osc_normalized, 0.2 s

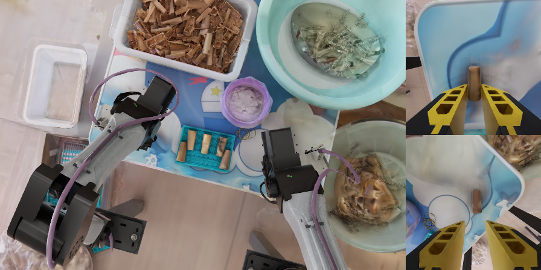R 236 -148 61, 12 -13 -98, -77 -64 -1, 32. L 249 204 15, -1 20 -98, 100 0 -1, 21. Camera 196 27 963, 9 2 -100, 26 -96 0

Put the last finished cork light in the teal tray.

[0.000, 0.000, -0.002, 0.000, 0.000, 0.000, 0.29, 0.000, 0.000, 0.000, 0.000, 0.000, 0.000, 0.74]
